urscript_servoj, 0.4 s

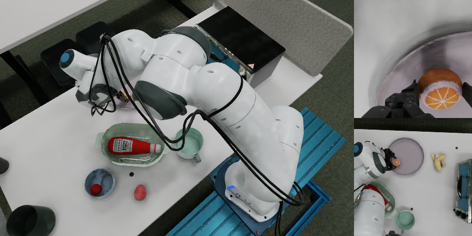R joints 27 46 -10 -93 -15 131 -63, 637 126 39, 1 -32 -95, 100 6 -2, 52. Camera 7 318 1008, 35 -29 -89, -64 -77 0
servoj([0.4748, 0.8077, -0.1832, -1.6318, -0.2601, 2.2882, -1.0960])
rq_move(97)

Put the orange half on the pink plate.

servoj([0.4804, 0.8529, -0.1925, -1.5793, -0.2725, 2.2887, -1.0877])
rq_move(203)
